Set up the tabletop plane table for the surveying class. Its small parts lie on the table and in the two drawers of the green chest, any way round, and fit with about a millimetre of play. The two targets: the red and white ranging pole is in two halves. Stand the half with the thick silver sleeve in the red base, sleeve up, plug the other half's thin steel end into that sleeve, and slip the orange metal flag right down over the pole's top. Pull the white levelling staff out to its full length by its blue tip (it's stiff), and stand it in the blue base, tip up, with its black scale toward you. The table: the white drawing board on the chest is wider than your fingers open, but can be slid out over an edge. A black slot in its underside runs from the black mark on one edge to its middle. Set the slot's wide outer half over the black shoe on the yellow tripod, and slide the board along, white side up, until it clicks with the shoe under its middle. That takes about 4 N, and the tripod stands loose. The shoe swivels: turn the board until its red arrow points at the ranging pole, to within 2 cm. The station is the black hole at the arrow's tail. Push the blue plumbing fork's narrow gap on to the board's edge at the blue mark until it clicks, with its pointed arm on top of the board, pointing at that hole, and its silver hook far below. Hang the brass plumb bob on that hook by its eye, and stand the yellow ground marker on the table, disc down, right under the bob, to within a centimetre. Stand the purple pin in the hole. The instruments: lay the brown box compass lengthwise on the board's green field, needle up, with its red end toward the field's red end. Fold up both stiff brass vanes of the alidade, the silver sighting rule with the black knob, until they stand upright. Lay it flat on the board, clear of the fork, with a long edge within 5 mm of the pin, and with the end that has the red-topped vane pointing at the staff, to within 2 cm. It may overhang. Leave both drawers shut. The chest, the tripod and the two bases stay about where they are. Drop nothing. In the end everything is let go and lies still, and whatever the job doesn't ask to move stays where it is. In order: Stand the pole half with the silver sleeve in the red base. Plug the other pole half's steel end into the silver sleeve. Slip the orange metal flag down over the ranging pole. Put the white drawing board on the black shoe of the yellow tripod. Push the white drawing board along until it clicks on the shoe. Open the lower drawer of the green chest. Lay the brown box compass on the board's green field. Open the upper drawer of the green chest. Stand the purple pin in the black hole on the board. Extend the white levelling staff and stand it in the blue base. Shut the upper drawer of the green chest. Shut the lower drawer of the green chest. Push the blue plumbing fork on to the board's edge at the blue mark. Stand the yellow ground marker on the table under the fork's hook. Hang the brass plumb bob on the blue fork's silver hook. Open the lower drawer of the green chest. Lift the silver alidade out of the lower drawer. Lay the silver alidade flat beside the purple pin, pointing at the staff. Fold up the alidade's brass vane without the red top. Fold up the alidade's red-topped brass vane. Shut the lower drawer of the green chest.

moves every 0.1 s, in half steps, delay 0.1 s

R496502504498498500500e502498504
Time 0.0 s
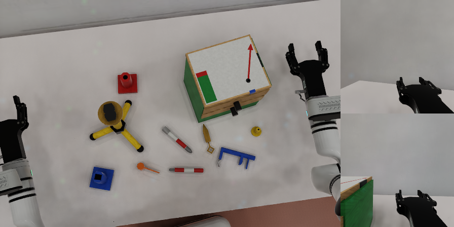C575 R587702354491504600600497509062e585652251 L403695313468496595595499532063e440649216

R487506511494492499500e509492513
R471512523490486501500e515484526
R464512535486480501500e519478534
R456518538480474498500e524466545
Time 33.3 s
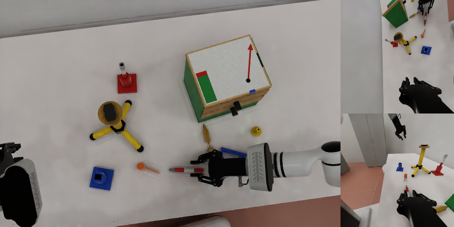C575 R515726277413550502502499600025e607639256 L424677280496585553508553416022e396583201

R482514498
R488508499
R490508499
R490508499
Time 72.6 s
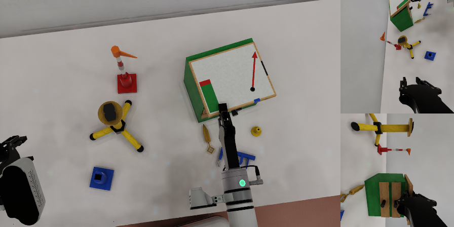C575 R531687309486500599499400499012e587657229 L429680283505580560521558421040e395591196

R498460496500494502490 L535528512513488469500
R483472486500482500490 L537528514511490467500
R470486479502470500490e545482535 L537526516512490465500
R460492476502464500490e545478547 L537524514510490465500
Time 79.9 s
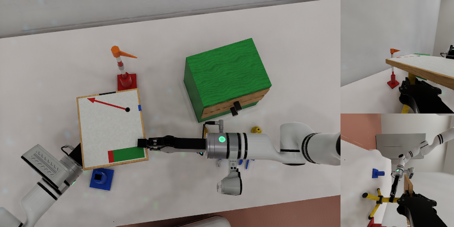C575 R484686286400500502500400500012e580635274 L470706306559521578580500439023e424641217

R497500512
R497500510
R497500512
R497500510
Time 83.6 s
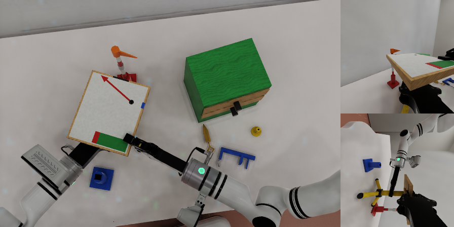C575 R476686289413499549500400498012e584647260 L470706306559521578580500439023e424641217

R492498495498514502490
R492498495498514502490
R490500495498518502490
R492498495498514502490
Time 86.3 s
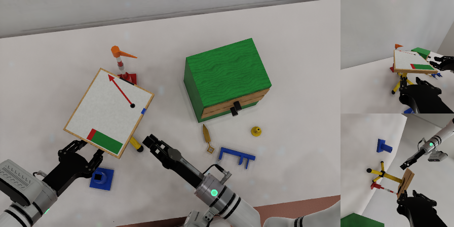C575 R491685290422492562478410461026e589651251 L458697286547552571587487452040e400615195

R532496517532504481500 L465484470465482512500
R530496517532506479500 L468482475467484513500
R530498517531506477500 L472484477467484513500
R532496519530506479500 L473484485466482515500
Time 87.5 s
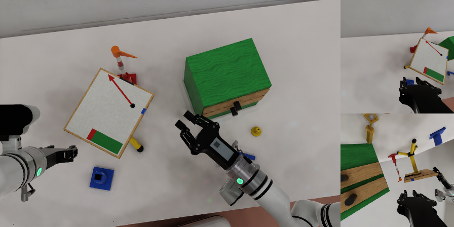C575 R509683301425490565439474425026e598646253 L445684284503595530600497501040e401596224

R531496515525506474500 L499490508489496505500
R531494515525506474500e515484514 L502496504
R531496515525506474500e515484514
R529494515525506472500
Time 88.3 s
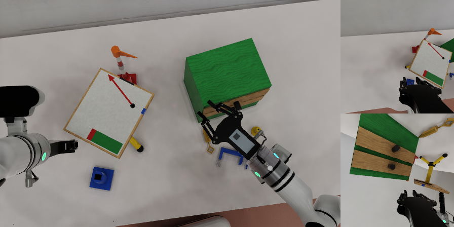C575 R521682306427496568433524430026e606639256 L445683285500597526600499503040e404594230

R516498506514504481500
R517496508512504483500
R510498503505502490500
R510498505505502490500
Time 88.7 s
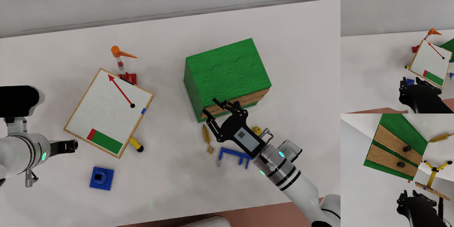C575 R523681307428499569435537433026e608637256 L445683285500597526600499503040e404594230

R512498505509502487500
R516498506509502487500
R516498506510502485500
R510498505507502491500
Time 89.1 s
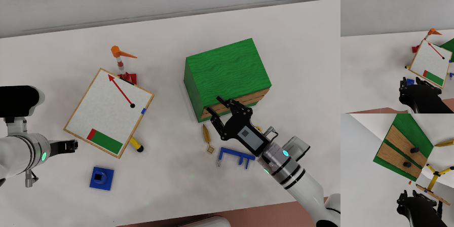C575 R526681308429501570439549437026e610636256 L445683285500597526600499503040e404594230

R504500502
hold
hold
hold
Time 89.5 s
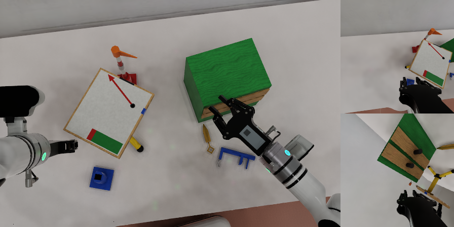C575 R526681309429501570439550438026e611634256 L445683285500597526600499503040e404594230

hold
R512496503508500485500 L498500500
R523494506515500471500 L494498499500498502500
R529496511517500468500 L494498499
R527498511518500466500
R527496511516500465500
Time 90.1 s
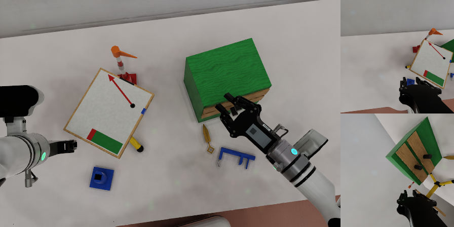C575 R531681310430509571454570446026e615629257 L444683285499597526600500504040e404594231

R529496509515500467500
R529496509515500467500
R527498509514500465500
R525496509512498465500
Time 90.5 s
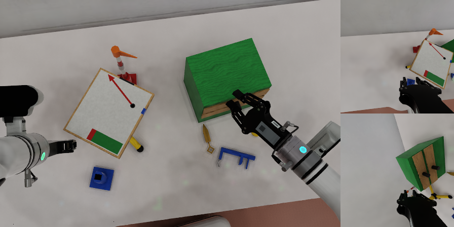C575 R537680312434518573474586456026e619622258 L444683285499597526600500504040e404594231

R523496506512496465500
R525496507512494465500
R526498505510494465500
R526498505510494463500
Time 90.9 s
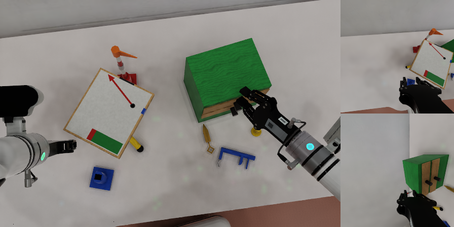C575 R541679313437528572499593464026e622614260 L444683285499597526600500504040e404594231

R524498502510494465500
R524498502508492465500
R524498502508492465500e500450516
R524496504508490465500
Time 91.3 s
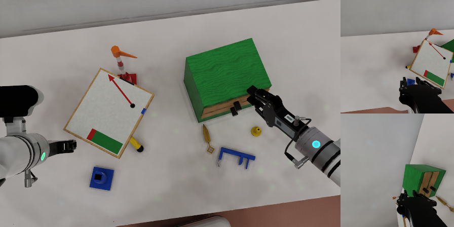C575 R546679313442539572526592471026e623604262 L444683285499597526600500504040e404594231

R522496502506488464500
R522494502504488464500
R522496502504488464500
R522496502504488464500
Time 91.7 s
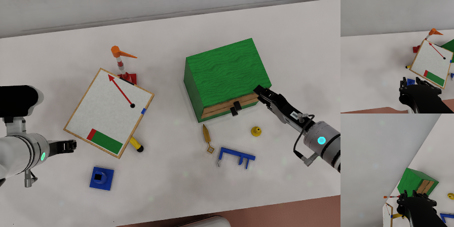C575 R551679314448551569552583479026e622593265 L444683285499597526600500504040e404594231

R522496500502488464500
R520494500503486466500
R520492502503486466500
R520494500500484466500
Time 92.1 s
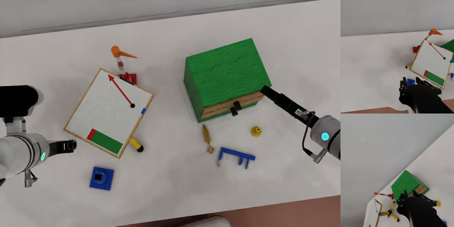C575 R556679314456562565574566487026e619582267 L444683285499597526600500504040e404594231

R516494500497482468500
R516492502497482468500
R516492500497482468500
R514492499497480468500
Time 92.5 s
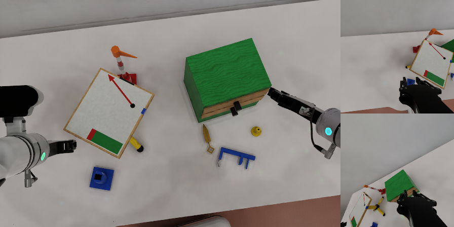C575 R560679313465573558589545496026e614571268 L444683285499597526600500504040e404594231

R512492501497482472500
R504490502498490484500
R504492500498490484500
R510498497496486478500
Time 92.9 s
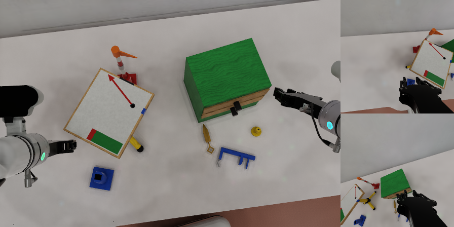C575 R563678313473580553596529505026e607563268 L444683285499597526600500504040e404594231

R504494500498486482500
R502494500498488484500
R506496499498488482500
R498496500499492490500
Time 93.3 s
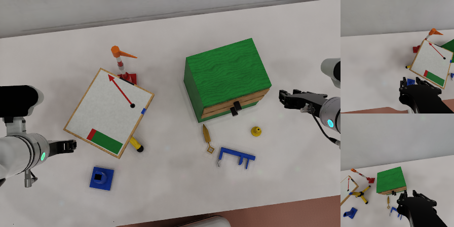C575 R566678312481585549598515513026e601558269 L444683285499597526600500504040e404594231

R494498501
hold
hold
hold
L502504502500500500469
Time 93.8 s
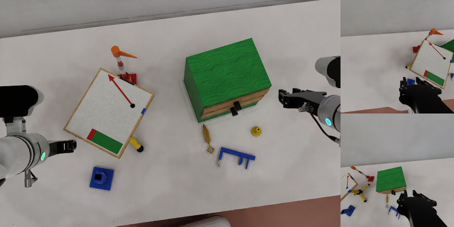C575 R565677313480585549598514514026e599557269 L444683285499597526600500504040e404594231

L504506504500500500469
L506510505500500500481
L505512507
L505512507
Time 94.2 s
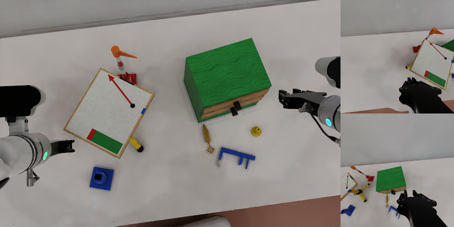C575 R565678313481585549598514514026e599557269 L444685286498597525600501504008e405595232

L507512509
L507512507
L507512507
L507512509
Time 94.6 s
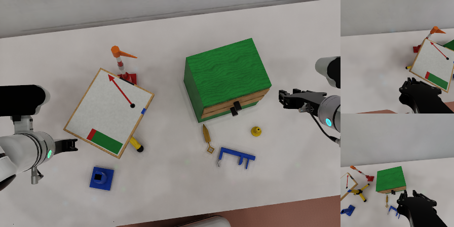C575 R565678312481585549598514514026e599557269 L445687287498597526600501504008e406597233

L507512509
L509508513
L506504517
L500502524
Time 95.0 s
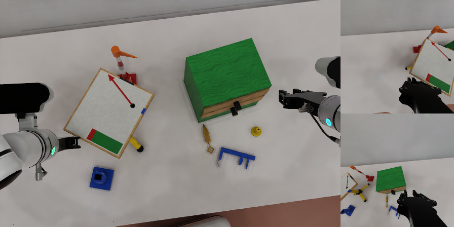C575 R565678313481585549598514514026e599557269 L446688289498597526600501504008e407598234

L493502527
L493500525
L496500522
L501500514
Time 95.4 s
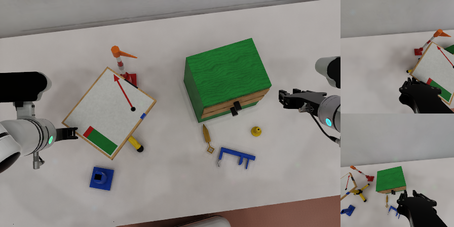C575 R565678313481585549598514514026e599557269 L444689294498597525600501504008e408598236

L501498512
L501498514
L501500512
L503500512
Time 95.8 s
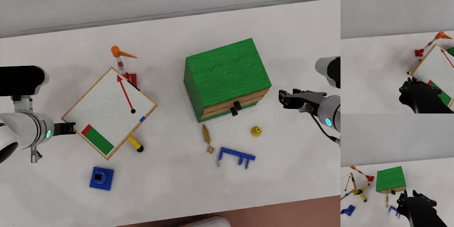C575 R565678313481585549598514514026e599557269 L443689296498597525600501504008e408598237

L503500514
L503498512
L503500508
L503500510
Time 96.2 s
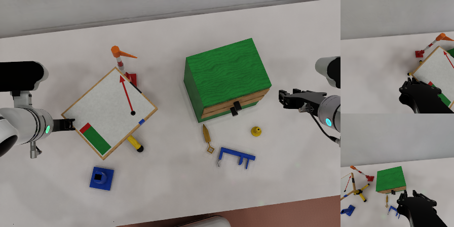C575 R565678313481585549598514514026e599557269 L442689298498597525600501504008e409598237

L503500508
L504498504
L504498502
L504500502
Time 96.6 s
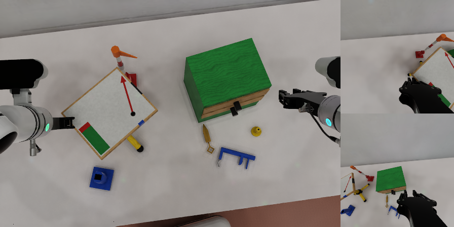C575 R565678313481585549598514514026e599558270 L442689299498597526600501504008e409598237

L504500502
L504500502
L504500502
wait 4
R490520495500498502505 L496492496
R479540488500494504505 L491484491
R472558479498492504500 L482480484502500500500
R470564477496492504500 L476480479
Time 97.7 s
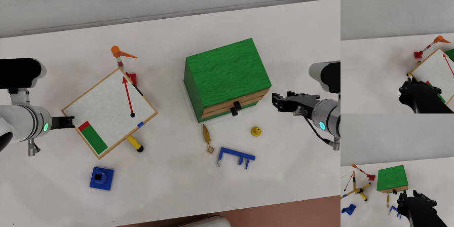C575 R561684311477584549597516517030e599564274 L442686297500596527600499503008e407597235

R470556479496492504500 L476484481
R470556483497492506500 L468484475510498501500
R465560484497492506500 L460484462518496502500
R470556483497492506500 L454488459516496504500
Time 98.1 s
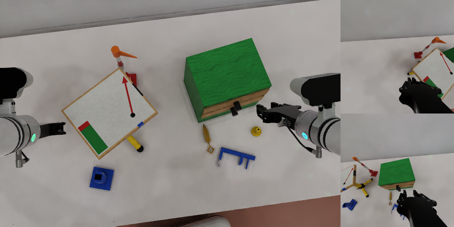C575 R555696308472584546596520522030e598576280 L438682292500594533600498505008e402594227

R467550485497492506500e505562515 L456488463516496504500
R471548489498494504500 L460488464516496504500
R477544490498496504500 L462492464514496503500
R479534492500494504500 L467492472512496503500
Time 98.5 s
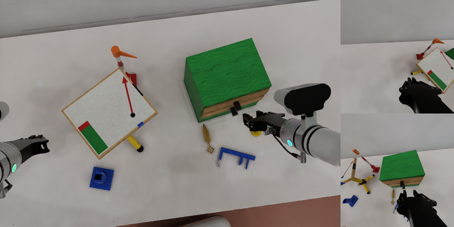C575 R550705306467584543594523526030e597586283 L432679286498590544600499506008e397591213

R484520494 L476496479506496503500
R488516497 L482498484506498503500
R486516499500498502500 L485496486506500501500
R488514499 L484498484504498500500
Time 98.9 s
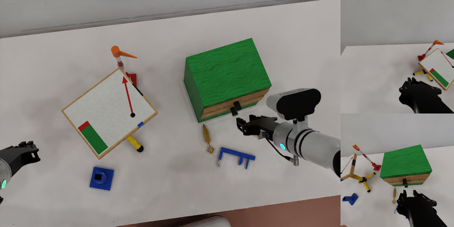C575 R547709306465584543593524528030e596592284 L428678283498587549600499507008e396590205

R490512497498498502500 L483496486506498503500
R490512497 L487498487
R490512499500498502500 L487500487504498500500
R488512497e506518497 L487496489506498501500
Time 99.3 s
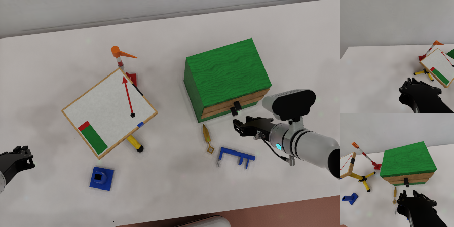C575 R546712305464584541592525529030e596594285 L426677281497585552600499508008e395589200

R492508497 L491500489
R498504496 L495502493
hold
hold
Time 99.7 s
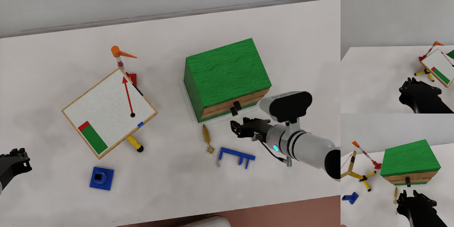C575 R545713305464584541592525530030e596596284 L425677280496585553600499509008e395588198

hold
R497502506
R495504512
R494506517
R490506519
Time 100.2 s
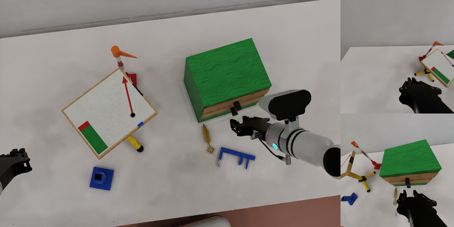C575 R544713307464584541592525529030e596596285 L425677280496584553600499509008e395589197

R493504513
R493504509500498502500
R495504512
R497504514
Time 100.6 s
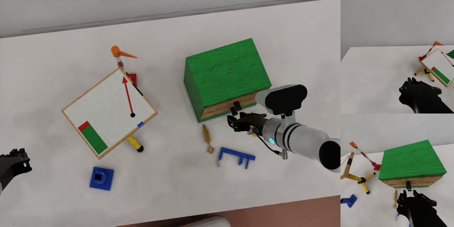C575 R543714309463583541592526530030e595597285 L425677280496584553600499509008e395588197

R495502508
R493504507
R493504511
R495502510
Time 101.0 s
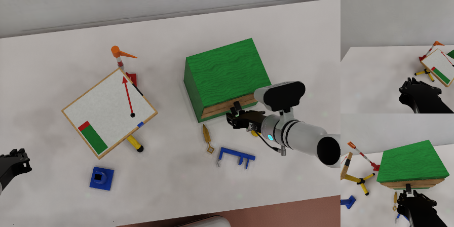C575 R542715311463583541592526530030e595597285 L425677280496585553600499509008e395588197

R496500502
hold
hold
hold
R498498502500500500470
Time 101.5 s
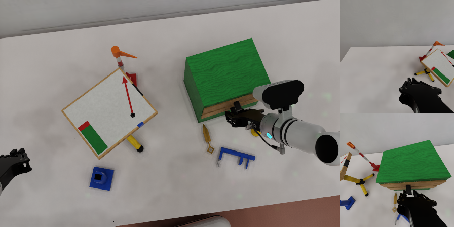C575 R542715312463583541592526530030e594597285 L425677280496585553600499509008e395588197

R500498502500500500470
R500500500500500500482
R500500498500500500486
R500500500500500500486
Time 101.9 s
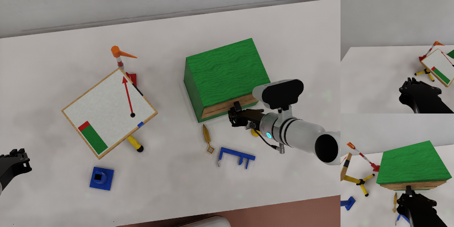C575 R542715312463583541592526530015e594598285 L425677280496585553600499509008e395588197

R500500500500500500486
R503500492
R506500483
R512500465
R515500453
R518500446
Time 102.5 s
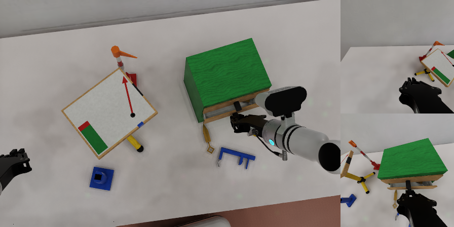C575 R544715306463583541592526530015e596599284 L425677280496585553600499509008e395588197

R518500442
R518500442
R515502449e530524481
R512502463e526520483
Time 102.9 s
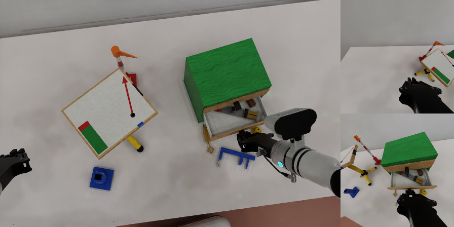C575 R548715295463583541592525530015e600602282 L425677280496585553600499509008e395588197

R511502467
R509502469
R509502473
R506502479
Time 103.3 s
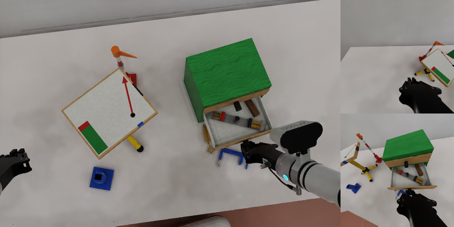C575 R549715290463583541592526530015e604605280 L425677280496585553600499509008e395588197

R506502481
R504502484
R504502484
R504502482
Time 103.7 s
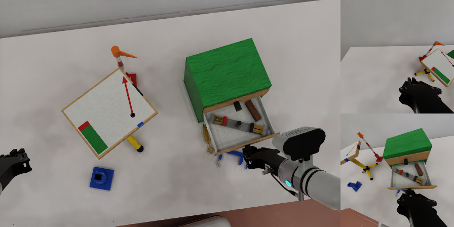C575 R550715287463583542592526530015e605606279 L425677280496585553600499509008e395588197

R506502483
R503502488
R501502494
R501502494
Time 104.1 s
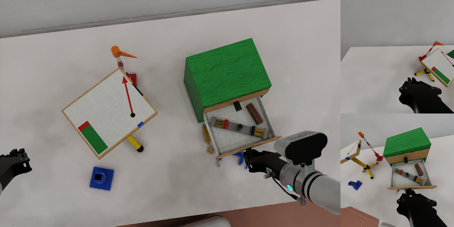C575 R551715286463583542592526530015e606607278 L425677280496585553600499509008e395588197

R501502494
R501502494
R500502496
R500502496
R500502496
R500502496
hold
R500500496500500500514
R500500496500500500514
R500500498500500500512
R501498506
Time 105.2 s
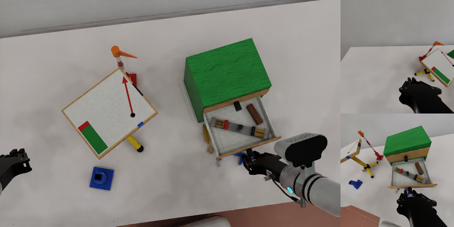C575 R551716284463584541592526530027e606608278 L425677280496585553600499509008e395588197

R501498506
R501498506
R502500504
R503500494
R506500481
